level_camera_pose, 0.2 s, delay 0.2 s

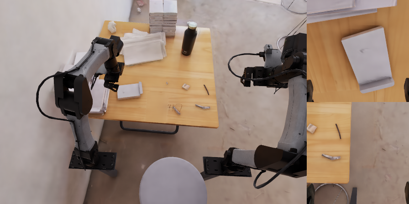R 394 547 396, 2 88 47, 100 1 -4, 98. L -180 730 516, 2 100 1, 14 -1 99, 98. Camera 867, 0 88 48, 100 0 0
R598637349502588547600501496098 L455683379502600501514499599098

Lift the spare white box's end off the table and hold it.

L463691384510599499486503599098
